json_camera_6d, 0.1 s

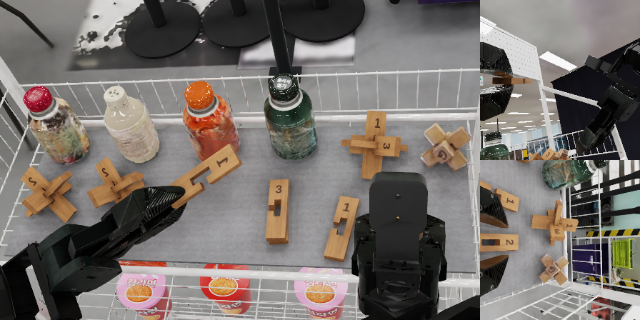R 189 70 762, 24 -33 91, 97 2 -24, 36. L -70 39 700, 80 -54 -24, 41 21 89, 8. Camera 733, -19 -58 -79
{"right": {"position": [0.189, 0.070, 0.762], "rotation": [-0.061, -0.943, -0.326, 0.970, 0.021, -0.244], "gripper": 0.036}, "left": {"position": [-0.070, 0.039, 0.700], "rotation": [0.431, 0.811, -0.396, 0.412, 0.213, 0.886], "gripper": 0.008}}

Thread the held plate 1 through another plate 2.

{"right": {"position": [0.193, 0.080, 0.777], "rotation": [-0.062, -0.943, -0.326, 0.969, 0.021, -0.244], "gripper": 0.035}, "left": {"position": [-0.070, 0.039, 0.700], "rotation": [0.431, 0.811, -0.396, 0.412, 0.214, 0.886], "gripper": 0.000}}
